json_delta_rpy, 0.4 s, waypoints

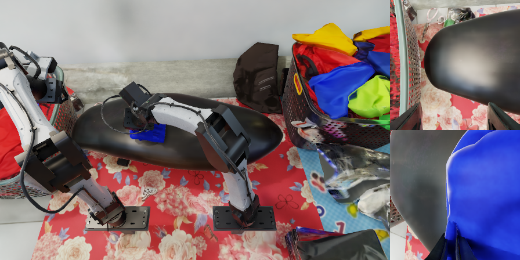R 304 183 312, 28 50 -82, 16 -87 -47, 9. L 298 382 479, 49 -1 -87, -1 -100 0, 55. Camera -190 -48 1046, 54 0 -84, 0 -100 0

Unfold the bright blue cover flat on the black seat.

{"right": {"position": {"x": 10.7, "y": -8.0, "z": 44.2}, "rotation": {"roll": 21.9, "pitch": 0.1, "yaw": -2.2}, "grip": 0.00}, "left": {"position": {"x": 0.0, "y": -0.1, "z": 0.0}, "rotation": {"roll": -0.1, "pitch": 0.0, "yaw": -0.1}}}
